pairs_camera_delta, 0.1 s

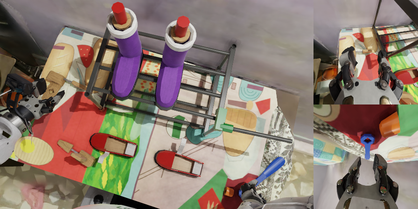R 327 287 861, 37 -9 92, -62 -77 17, 37. L -339 -52 841, 47 -67 58, 88 44 -20, 62. Camera 960, 0 -22 -98

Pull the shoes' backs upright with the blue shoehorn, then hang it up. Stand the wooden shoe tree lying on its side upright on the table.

R: position x=+0 y=+0 z=+0 rotation rx=+0.1 ry=+0.0 rz=+0.0 | L: position x=-23 y=+14 z=+27 rotation rx=-0.7 ry=-2.4 rz=-0.5 grip=-1
